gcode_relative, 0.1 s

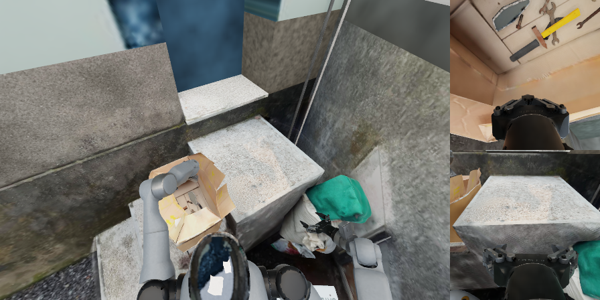R 296 -464 345, 75 29 -59, 37 -93 1, 102. L 592 340 227, 4 61 -79, -100 7 1, 0. Camera -75 -17 1319, 67 -3 -74, -7 -100 -2

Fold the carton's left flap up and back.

T2 G91 G1 X-0.7 Y5.1 Z21.8
